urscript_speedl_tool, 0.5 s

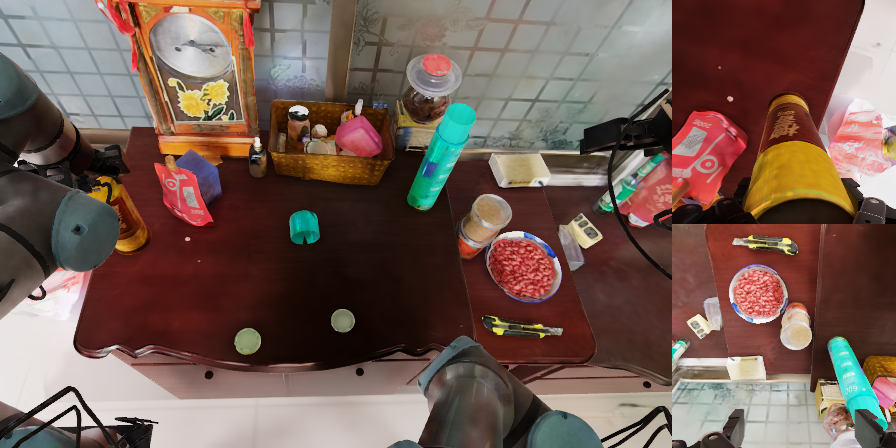R 422 432 397, 1 88 48, -100 3 -2, 88. L -367 625 436, -10 95 29, -95 -1 -30, 74. Camera 959, 7 86 51, 100 -8 0

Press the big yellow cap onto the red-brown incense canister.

speedl(in_tool([0.000, 0.000, 0.000, 0.00, 0.00, 0.00]), a=5) # right
rq_move(0) # right
speedl(in_tool([0.006, 0.000, 0.019, 0.00, 0.00, 0.00]), a=5) # left
rq_move(141) # left
